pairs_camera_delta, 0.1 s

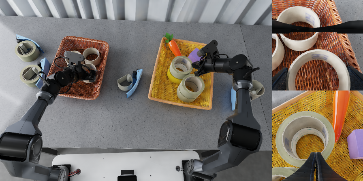R 264 -115 853, -48 -12 87, 75 -56 34, 0. L -228 -95 887, 24 -29 93, 95 28 -16, 82. Camera 868, 4 -40 -92

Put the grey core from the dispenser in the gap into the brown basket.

R: position x=+13 y=-24 z=-13 rotation rx=+4.8 ry=+0.4 rz=+2.6 | L: position x=-8 y=-12 z=+9 rotation rx=+3.4 ry=-2.8 rz=+0.7 grip=-10
